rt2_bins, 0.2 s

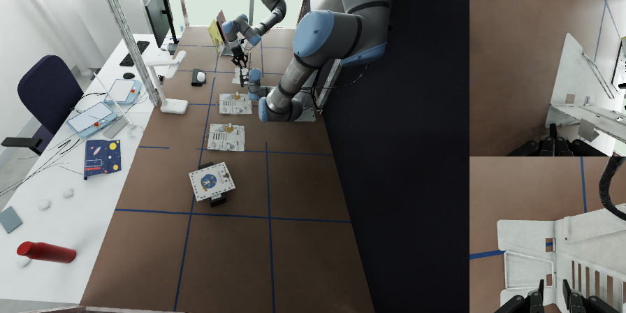R 359 -349 88, -38 5 -92, -91 13 39, 33. L 285 -251 16, -1 -70 -71, 16 -70 69, 0. Camera 375 1096 1008, 2 -55 -84, -100 -3 0

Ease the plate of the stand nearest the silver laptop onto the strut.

0 133 140 168 126 113 129 160 128 128 128 128 128 128 255
